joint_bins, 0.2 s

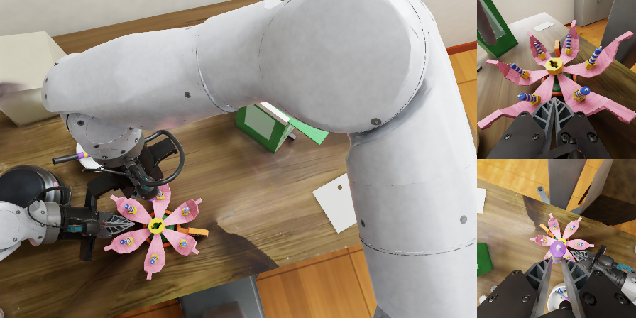R joints 24 -92 -41 -86 22 -42 52, 304 56 213, -27 -1 -96, -31 95 7, 12. L joints 19 -36 37 -83 -28 -33 -28, 292 137 29, -12 -74 -66, -93 32 -19, 0. Camera 142 -34 870, 26 -11 -96, -27 -96 4

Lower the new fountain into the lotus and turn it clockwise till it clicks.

115 114 126 156 171 114 163 0 128 128 128 128 128 128 128 0
